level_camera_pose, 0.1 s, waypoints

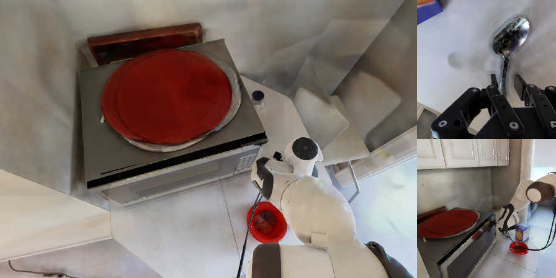R 335 903 333, 18 96 21, -86 5 51, 32. Camera 923, 0 89 45, 100 0 0
R584726333518596521414505551032

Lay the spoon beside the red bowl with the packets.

R584726334518596521414505551032
